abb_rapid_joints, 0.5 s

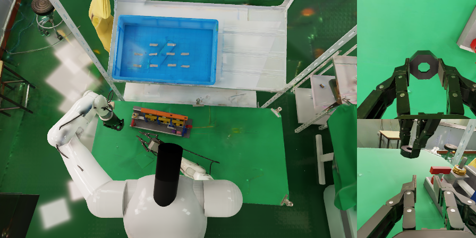R joints 26 -84 -36 60 -34 -36 -75, 341 186 77, 56 82 -14, 82 -52 23, 25. L joints -114 48 91 -68 94 85 -125, 390 321 69, -2 0 -100, 15 -99 0, 40. Camera 40 -42 1347, 30 -1 -95, -1 -100 1
T_ROB_R: MoveAbsJ [26.1,-84.0,-36.0,60.2,-33.8,-36.0,-75.0], vmax, fine, tool0;
T_ROB_R: g_MoveTo 24.8;
T_ROB_L: MoveAbsJ [-114.3,48.4,90.8,-67.8,93.9,84.6,-124.5], vmax, fine, tool0;
T_ROB_L: g_MoveTo 39.7;

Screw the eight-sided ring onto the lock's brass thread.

T_ROB_R: g_MoveTo 25.3;
T_ROB_L: MoveAbsJ [-122.2,63.5,93.1,-51.0,89.0,90.3,-136.1], vmax, fine, tool0;
T_ROB_L: g_MoveTo 0.0;
